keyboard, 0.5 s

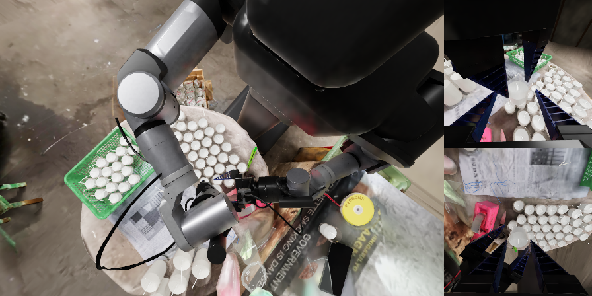R -23 642 -99, 0 100 0, -73 0 68, 51. L -16 663 -100, -96 26 -7, -7 0 100, 83. Camera 869, 0 100 9, 100 0 0

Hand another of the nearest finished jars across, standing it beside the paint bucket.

R> x42 L> a10 f2 s1 x40
